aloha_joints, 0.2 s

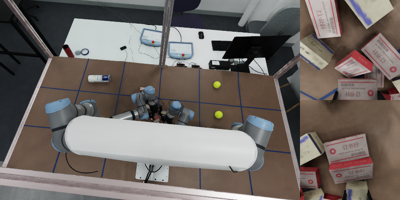R joints 27 -58 92 -76 122 111, 336 -83 28, -23 16 -96, -60 -80 1, 36. L joints -33 -140 -70 -109 -142 -115, 390 -2 51, -43 -27 -86, 67 -73 -10, 68. Camera -162 29 1573, 43 3 -90, 9 -100 1
[-0.582, -2.436, -1.228, -1.904, -2.487, -2.006, 0.78, 0.468, -1.004, 1.604, -1.334, 2.136, 1.935, 0.41]

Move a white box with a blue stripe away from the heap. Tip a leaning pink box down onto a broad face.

[-0.601, -2.428, -1.313, -1.810, -2.501, -1.985, 0.32, 0.488, -1.010, 1.681, -1.404, 2.152, 1.923, 0.00]
